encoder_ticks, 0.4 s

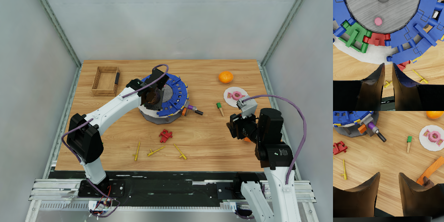R joints 0 36 49 -44 -21 -14, 219 -246 226, 78 36 -51, 43 -90 3, 36. L joints -38 103 92 -52 -10 -24, 335 66 149, 45 -13 -89, -20 -98 4, 13. Camera -142 -3 941, 50 2 -86, 2 -100 -2
2048,2462,2604,1547,1813,1889,36,1610,3215,3090,1452,1929,1770,13

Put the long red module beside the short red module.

2039,2466,2598,1537,1821,1904,36,1562,3200,3131,1292,1895,1449,14
